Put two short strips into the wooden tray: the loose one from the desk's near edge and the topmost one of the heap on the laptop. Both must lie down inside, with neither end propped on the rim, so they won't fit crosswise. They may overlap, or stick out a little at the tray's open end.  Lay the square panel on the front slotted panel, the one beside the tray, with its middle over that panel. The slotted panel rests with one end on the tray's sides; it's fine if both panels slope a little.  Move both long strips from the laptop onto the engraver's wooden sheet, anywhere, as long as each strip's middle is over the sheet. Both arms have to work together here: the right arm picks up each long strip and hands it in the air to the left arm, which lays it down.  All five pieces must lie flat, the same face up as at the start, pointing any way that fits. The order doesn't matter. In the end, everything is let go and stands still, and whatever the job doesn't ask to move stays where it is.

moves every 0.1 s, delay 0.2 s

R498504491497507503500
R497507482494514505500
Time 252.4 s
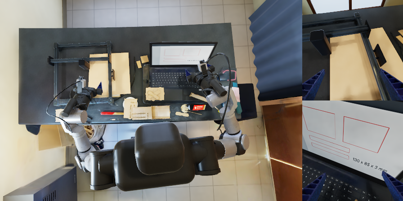C585 R561767327468558575591498541104e605740217 L407770304512559580599499486104e410755193

R493509477492515506460
R493508477492515506460
R493508477493515506460
R492508478493515506465
R493509477493515506478
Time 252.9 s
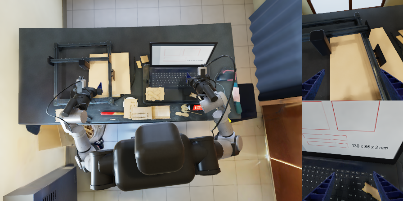C585 R560771317484566574599511512059e599746215 L407770304512559580599499486104e410755193

R493507478493515506492
R493508478493516506500
R492507479493516506500
R492508478492514507500
R493507480491514506500e494503510
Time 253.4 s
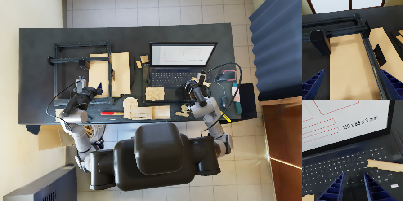C585 R558776304499576565594522476037e591752216 L407770304512559580599499486104e410755193

R495507480490515505500e497501517
R495506482490513504500
R495507481491514504500
R498507480491515502500e547452538
R497508478492514502500e533457535
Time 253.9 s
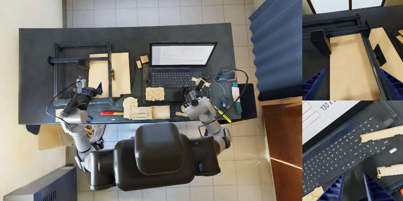C585 R555780294506586551581525448037e593749224 L407770304512559580599499486104e410755193

R498508480493514502500
R496509478493515504500
R497509479493516504500e507481517
R497510478493516504500e505485513
R496510479494515504500
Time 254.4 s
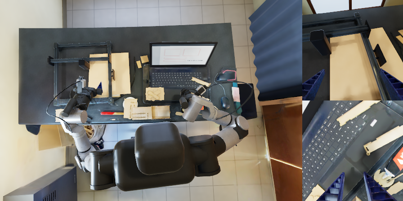C585 R553784282513593535559521422037e605734236 L407770304512559580599499486104e410755193

R496511478494516505500
R495511476494516506500e502499497
R495511476493516506500e504497496
R496511477493516505500
R497512478494516506500
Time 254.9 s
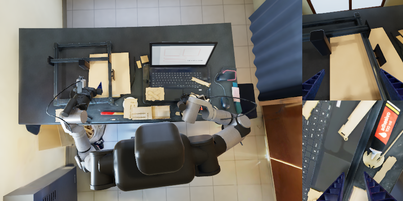C585 R551790271512597520531516406037e606732237 L407770304512559580599499486104e410755193

R496512478494516506500e508495488
R497507487496510504500e509487500
R499506489497507503500
R498508487497510503500
R498508487497510503500e507491496
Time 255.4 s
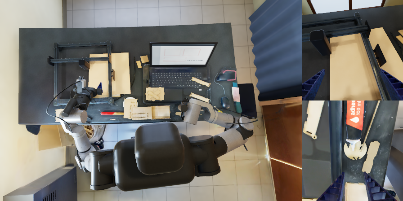C585 R549795261506599509504508400037e609730233 L407770304512559580599499486104e410755193

R497504493498506503500e508486503
R501503493498504501500
R499504493497505502500
R499504493497505502500
R500503495498505501500e505490502
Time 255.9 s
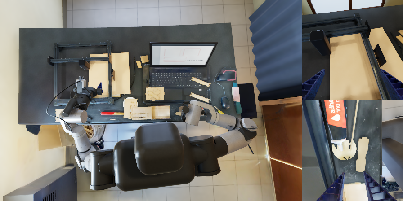C585 R548797257503600504493504400037e611727232 L407770304512559580599499486104e410755193

R499503495498505502500e505489503
R500503495498504501500
R500504494498504501500
R500502496
hold
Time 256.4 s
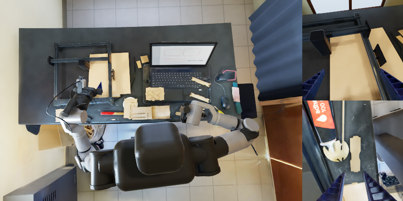C585 R548799254500600500485500401037e613725231 L407770304512559580599499486104e410755193

hold
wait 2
R499503501
R499505501
R498506499
R498506499
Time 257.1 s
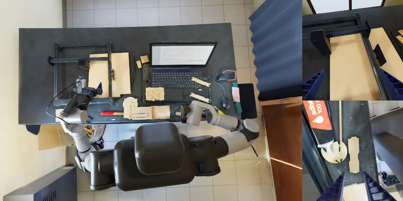C585 R548800254500600500484500401037e613726231 L407770304512559580599499486104e410755193

R497507499
R497507499
R497507499e499499504
R498506500e499499504
R500506501
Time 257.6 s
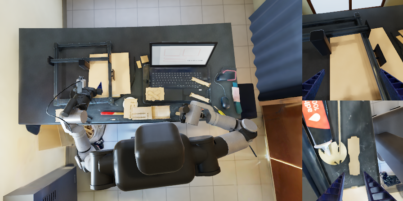C585 R547803254500600500484500401037e612727230 L407770304512559580599499486104e410755193

R499506500
R497507499
R498507499
R498506499
R499507499
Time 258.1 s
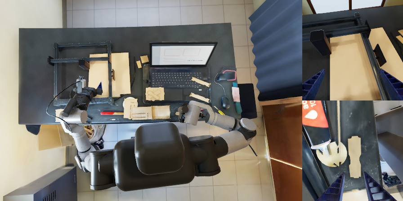C585 R546806255500600501484501401037e611728231 L407770304512559580599499486104e410755193

R499507498
R499505498
R499504499
R499504499
R499504498
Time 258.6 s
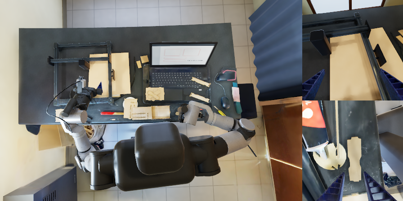C585 R546808255500600500484500401037e611729230 L407770304512559580599499486104e410755193

R499504498
R499503499
R499503499
R499504499
R499504498
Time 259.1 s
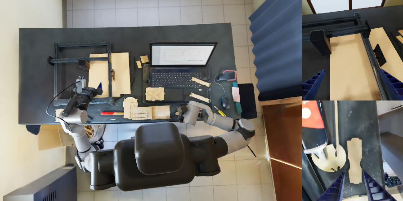C585 R546810255500600500484500401037e611730230 L407770304512559580599499486104e410755193

R500500500
hold
hold
hold
hold
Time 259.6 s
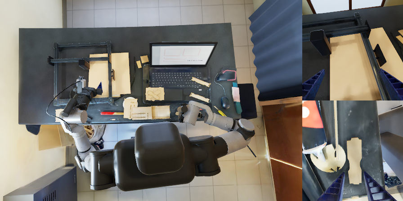C585 R546810255500600500484500401037e610730230 L407770304512559580599499486104e410755193

hold
R500501501501500500463
R500501501501500500463
R501501499500500500478
R501501498500500500478
R501501498499500500478
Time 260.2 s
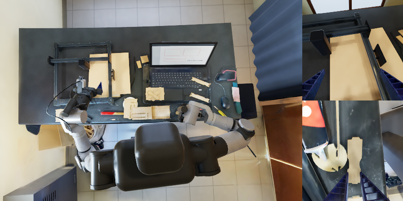C585 R546810255499600501484501401023e611729230 L407770304512559580599499486104e410755193

R501494499
R501488499
R500481501
R499477500
R499485500
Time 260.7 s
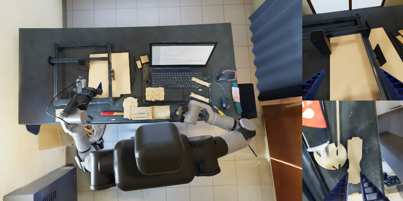C585 R546806255500600500484500401023e611728231 L407770304512559580599499486104e410755193

R500495501
R501500499
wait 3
R486495500500497499490
R471491501500494499490
R475493501501495501490
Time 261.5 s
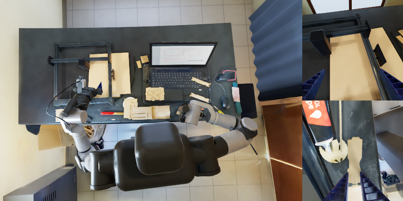C585 R545801255501600500485500401023e610728235 L407770304512559580599499486104e410755193

R477497501500495501490e484505523
R470498500500494500490e475507532
R464498502500492500490
R477500501500494500490
R477501501500495500490
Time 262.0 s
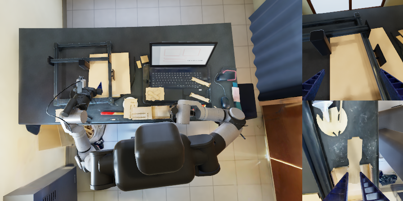C585 R528799256500600501497501400023e597734248 L407770304512559580599499486104e410755193

R470501500500494499490e470500530
R466501501500493500490e468495533
R477501502500494500490
R486508500
R490514500500498499490e491495510
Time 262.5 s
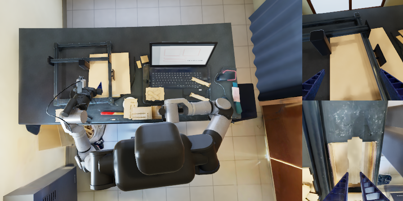C585 R516799256500600501506501400023e585736258 L407770304512559580599499486104e410755193

R492514499e493492511
R495511500
R495509499500499500490
R495507499
R496506499e497494507
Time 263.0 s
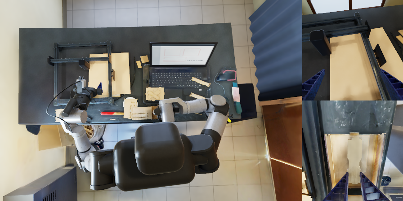C585 R512805257501600501508501400023e581735261 L407770304512559580599499486104e410755193

R496506499499499500490e497493508
R498506501
R498506500
R497504499
R498502498
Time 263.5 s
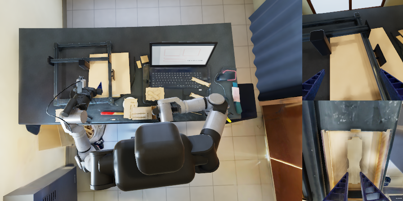C585 R511808257501600500509500400023e579734263 L407770304512559580599499486104e410755193

R499501498e499496503
Re500496503
hold
hold
hold
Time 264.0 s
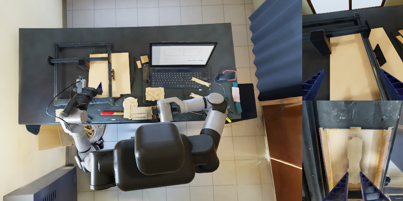C585 R510809256501600500509500400023e579734264 L407770304512559580599499486104e410755193

hold
hold
R500500500500499500514
R500500500500499500509
R500500500500500500506
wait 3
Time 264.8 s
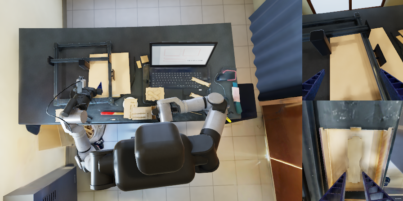C585 R510809256501600500510500400031e579733264 L407770304512559580599499486104e410755193

R499487501
R499474502
R496469510501504501500
R495470516501508501500
R493477520501513501500e495481514
R493484522501516500500e495481513
R494489525501516499500
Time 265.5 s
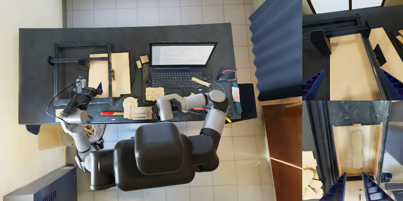C585 R509796261500600499497499400031e577728268 L407770304512559580599499486104e410755193

R492491525501517500500
R491493525501517501500
R491494525500516500500e493487509
R492496523500515500500e492486509
R494499521501513500500
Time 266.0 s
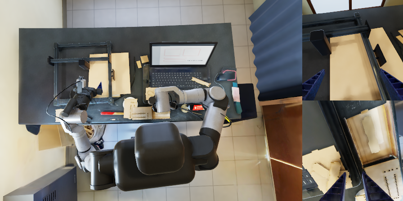C585 R505791275500600500464500407031e574723272 L407770304512559580599499486104e410755193

R496500515500510500500
R495499508500505500500
R496499507500504501500e497492504
R496500507500505500500e497491505
R499500509501505499500
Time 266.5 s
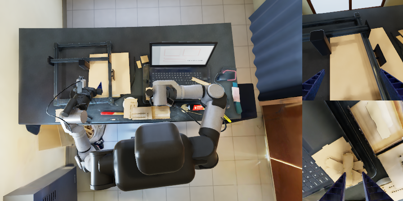C585 R502791280500600500452500412031e572720274 L407770304512559580599499486104e410755193

R497500506500504500500
R497501505500504501500
R496500506500504501500
R496500506500504500500e496495503
R496499504500503500500e497493503
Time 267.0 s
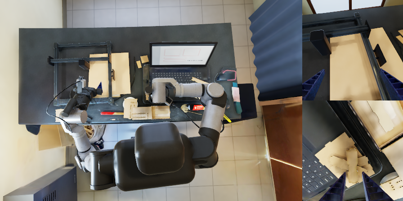C585 R502792284501600500445501417031e570718275 L407770304512559580599499486104e410755193

R499500501
hold
hold
hold
R499503500
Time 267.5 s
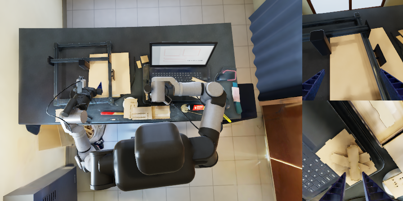C585 R501791285501600500442501418031e570717276 L407770304512559580599499486104e410755193

R499505500500499500500
R499505500
R499505499500498500500
R499506499500497500500
R499506499
R498506500
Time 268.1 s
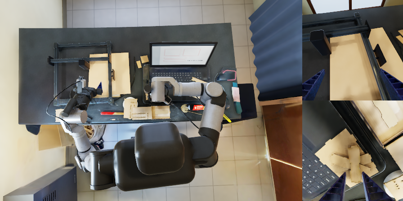C585 R502794285501600500444501417031e569717276 L407770304512559580599499486104e410755193

R498506499500498500500
R499505499
R499506499
R498507499
R499505499
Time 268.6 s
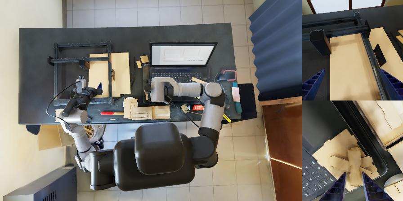C585 R501797286501600501446501416031e569719276 L407770304512559580599499486104e410755193

R499504499
R499503499
R499503499
R499503499
R499504499
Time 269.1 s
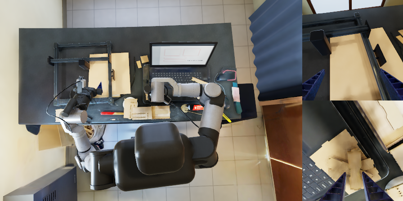C585 R501798286501600501446501416031e569720275 L407770304512559580599499486104e410755193

R499504499
R499503499
R500500500
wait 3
R500500500500500500469
R500500500500500500469
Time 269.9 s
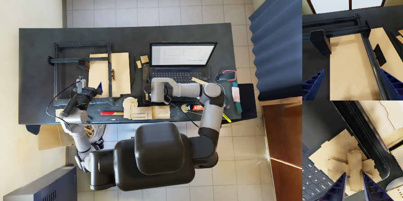C585 R501799286501600501446501416031e569720275 L407770304512559580599499486104e410755193

R500501500500500500478
R500501500500500500478
R500500500500500500478
R500494500
R500488500
R499481501
R499478501
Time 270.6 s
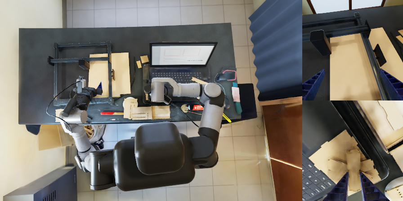C585 R501796285501600500446501416023e569719275 L407770304512559580599499486104e410755193

R499485502
R499494502
hold
hold
hold
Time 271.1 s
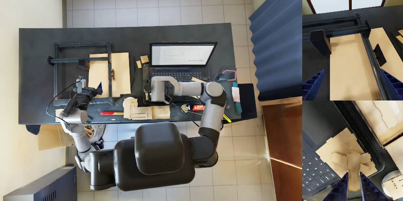C585 R502792285501600501447501415023e571717276 L406770304511560579599498488104e410755193

R505500489500494500490 L492502493496494497500
R510502479500487500490 L484503485493487495500
R514504472500483500490 L480502484492485495500
R514504471500483500490 L481503483492486494500
R514504470499483500490 L480502484492486494500
R513504469499483501490 L479501483492485495500
R513504470500483501490 L480501484492486495500
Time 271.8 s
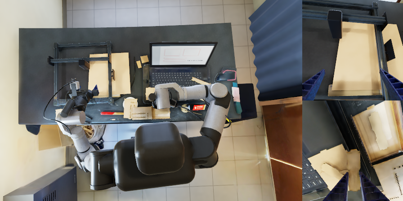C585 R508793273501600501472501404023e576716274 L398772295500571571598487513104e409754194

R514504469500482500490 L480502484492486494500
R512509473499483500490 L479503483492485494500e484490500
R510513476499484500490 L479503483492485494500e480486497
R507524484499491500490e506518489 L482505484492488495500
R504533490e504524487 L485504486493489496500
